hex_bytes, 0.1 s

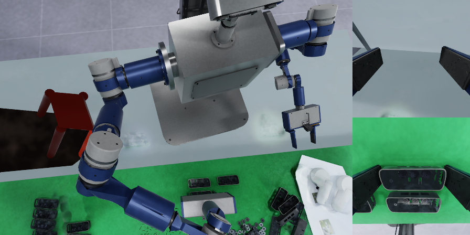R 91 761 -135, 0 100 0, -100 0 -8, 86. L 612 945 73, 23 40 -89, -97 2 -25, 86. Base. Camera 773, 0 98 20, 100 0 0

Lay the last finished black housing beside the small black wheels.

80881F7E07E77FA809000800800800800800800000800800800
